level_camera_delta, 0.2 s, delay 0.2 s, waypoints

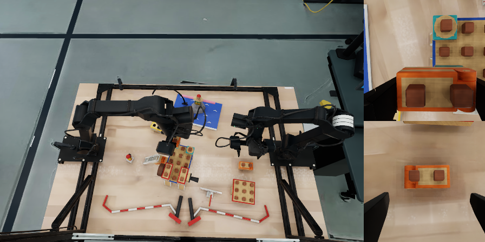R 294 955 274, -4 88 -48, -99 1 10, 79. L -26 827 307, 24 97 -7, -28 0 -96, 63. Camera 1034, 0 91 42, 100 0 0

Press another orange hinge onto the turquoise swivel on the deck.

R502508498500500501501 L500504501501500501459
